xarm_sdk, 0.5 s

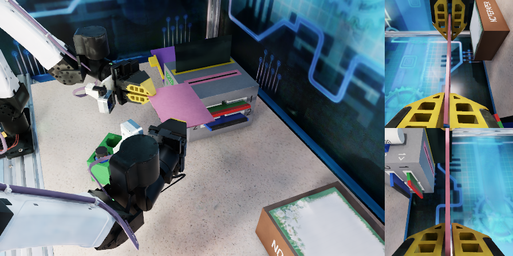R 350 -68 221, 70 72 0, 0 0 100, 2. L 329 59 221, 49 -87 0, 0 0 -100, 2. Camera 160 -514 658, 32 67 -67, 91 -41 3
right.set_servo_cartesian([349.7, -68.0, 220.6, 90.2, -0.1, 135.8])
right.set_gripper_position(20)
left.set_servo_cartesian([329.2, 59.3, 220.6, -89.9, -0.2, -150.6])
left.set_gripper_position(19)

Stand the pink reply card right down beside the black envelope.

right.set_gripper_position(277)
left.set_servo_cartesian([329.0, 58.7, 222.1, -89.7, 0.1, -150.4])
left.set_gripper_position(4)
